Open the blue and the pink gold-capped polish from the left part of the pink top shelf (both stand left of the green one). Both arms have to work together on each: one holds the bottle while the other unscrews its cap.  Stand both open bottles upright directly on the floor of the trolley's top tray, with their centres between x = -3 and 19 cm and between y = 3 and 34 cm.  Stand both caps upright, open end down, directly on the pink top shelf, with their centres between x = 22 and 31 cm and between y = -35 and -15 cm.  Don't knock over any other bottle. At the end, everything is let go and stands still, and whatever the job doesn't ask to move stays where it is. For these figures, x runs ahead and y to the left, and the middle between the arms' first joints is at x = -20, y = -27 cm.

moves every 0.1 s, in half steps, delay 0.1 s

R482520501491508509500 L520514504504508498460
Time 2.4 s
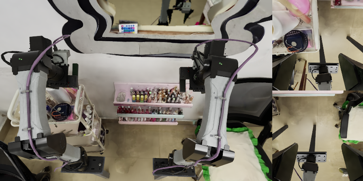C556 R561638342503590544600499497087 L423637348501589546600500498087

R464538501480516519500 L538528507506516496460
R448558502472524528500 L556538506510522497463
R440568499465528533500 L565528509518526495485
R436570493463532537500 L569520513523528494491
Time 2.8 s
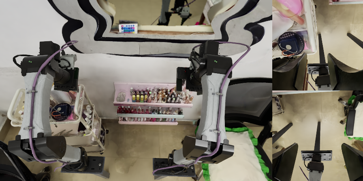C556 R557643343499593538599505490087 L427645348504590543600500491038

R430564493465532539500 L569518517525528492500
R425562490465532541500 L571520520525530490500
R420560492465532541500 L571524520523530490500
R420560494467532544500 L571522522523532490500
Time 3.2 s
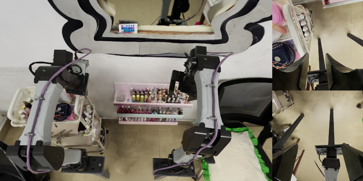C556 R550654343490597522595516474087 L437652349512588547598499478033

R420558500467534544500 L573520522525532490500
R420556500467534544500 L572522524525534490500
R418554502467532544500 L572520524525534488500
R418554502467532544500 L570520526525534488500
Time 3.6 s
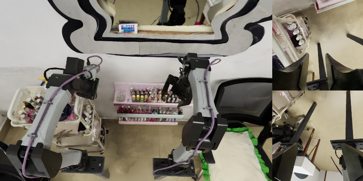C556 R541664343477597509587525457087 L446660351521585549593498464033

R418552502467532544500 L570520528525534488500
R418552502465534543500 L572520528525534488500
R418550502465534543500 L572518528525534488500
R418548502465534543500 L572520530525536488500
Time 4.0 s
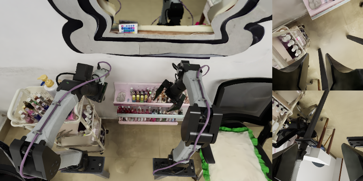C556 R532674343462592499575530441087 L455668353530581550587497451033

R418546502464534545500 L572524532525536488500
R418544502464534545500 L569530536521532488500
R418544502462534545500 L571536538517528489500
R417542504462534545500 L569538540513522491500
